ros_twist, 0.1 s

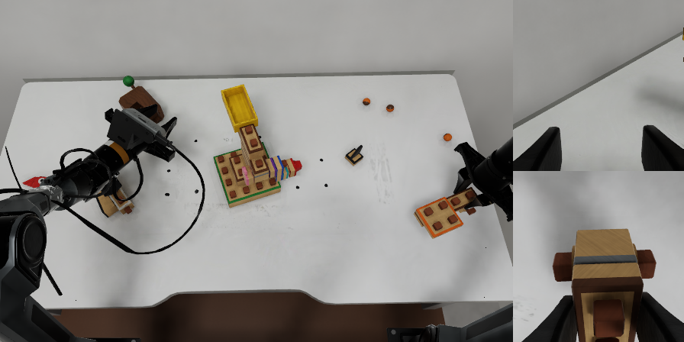R 286 -419 120, -8 9 -99, -94 -34 4, 31. L 471 202 163, 80 -51 -31, -57 -81 -14, 45. Camera -1 4 850, 44 0 -90, -2 -100 -1

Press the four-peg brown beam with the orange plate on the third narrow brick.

right_twist: {linear: {x: 0.070, y: 0.116, z: -0.003}, angular: {x: -0.14, y: -0.06, z: -0.51}}
right_gripper: {position: 0.000}
left_twist: {linear: {x: 0.000, y: 0.000, z: 0.000}, angular: {x: 0.00, y: 0.00, z: 0.00}}
left_gripper: {position: 0.046}
